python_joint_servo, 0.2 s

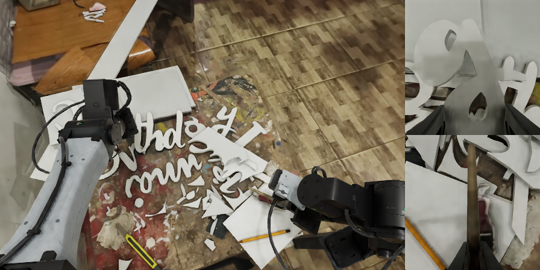R joints 54 57 37 -43 5 10, 152 -127 101, 33 31 -89, 68 -74 0, 10. L joints -16 113 89 -34 -10 -16, 486 196 121, 56 2 -83, 4 -100 0, 48. Camera 131 88 695, 39 -15 -91, -35 -94 0
right.servo_j([0.938, 1.002, 0.643, -0.742, 0.081, 0.173])
right.gripper.move(0.010)
left.servo_j([-0.286, 1.967, 1.549, -0.587, -0.175, -0.275])
left.gripper.move(0.048)

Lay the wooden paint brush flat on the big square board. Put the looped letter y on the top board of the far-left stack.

right.servo_j([1.145, 0.912, 0.472, -0.667, 0.201, 0.389])
right.gripper.move(0.005)
left.servo_j([-0.191, 2.238, 1.988, -0.716, -0.064, -0.104])
left.gripper.move(0.043)
